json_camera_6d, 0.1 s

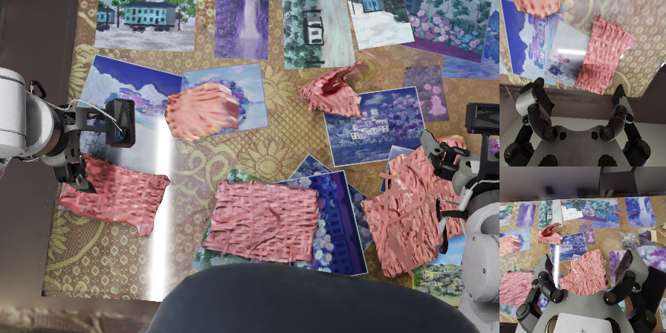R 316 -48 852, 4 -69 72, 100 5 -1, 121. L -259 -20 953, 23 18 96, 8 98 -20, 110. Camera 1029, 0 -21 -98
{"right": {"position": [0.316, -0.048, 0.852], "rotation": [0.031, -0.722, -0.691, 0.999, 0.048, -0.006], "gripper": 0.121}, "left": {"position": [-0.259, -0.020, 0.953], "rotation": [0.969, -0.125, -0.213, 0.082, 0.976, -0.202], "gripper": 0.110}}

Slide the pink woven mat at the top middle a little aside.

{"right": {"position": [0.316, -0.048, 0.852], "rotation": [0.031, -0.722, -0.691, 0.999, 0.048, -0.006], "gripper": 0.121}, "left": {"position": [-0.254, -0.001, 0.964], "rotation": [0.988, 0.028, -0.154, -0.059, 0.977, -0.206], "gripper": 0.108}}
